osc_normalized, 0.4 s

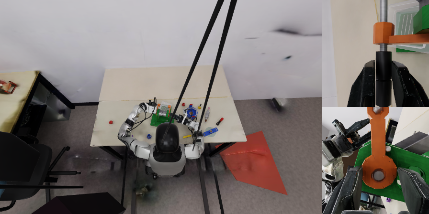R 306 -31 135, 41 91 9, 32 -5 -95, 37. L 383 93 159, 55 -61 -57, -65 11 -75, 16. Camera -179 24 1119, 49 2 -87, 1 -100 -1

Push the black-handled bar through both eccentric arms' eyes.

[0.000, 0.000, 0.000, 0.000, 0.000, 0.000, 1.00, 0.000, -0.006, 0.001, -0.003, -0.006, 0.002, 1.00]
